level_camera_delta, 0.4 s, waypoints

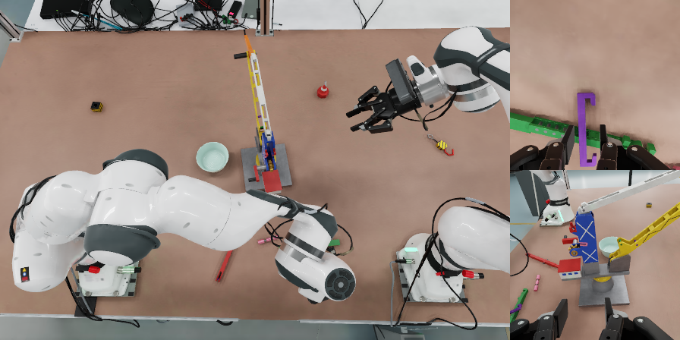R 259 757 456, -81 58 -13, -12 6 99, 45. L 149 1023 122, -4 96 29, -95 6 -32, 31. Camera 1060, -2 93 38, 100 3 0

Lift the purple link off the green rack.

R500500500500500500501 L509516499501499497501
